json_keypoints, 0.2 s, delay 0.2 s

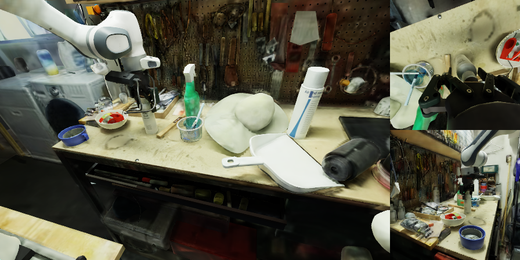R 556 -196 112, 0 0 -100, 31 95 0, 79. Camera -18 -596 434, 79 27 -55, 28 -96 -7
{"arm": {"points": [556.5, -196.4, 232.1, 540.9, -243.1, 112.0, 571.8, -148.7, 112.3]}}

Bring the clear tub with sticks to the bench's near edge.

{"arm": {"points": [554.1, -195.4, 232.7, 538.2, -242.3, 112.5, 569.2, -147.2, 112.9]}}
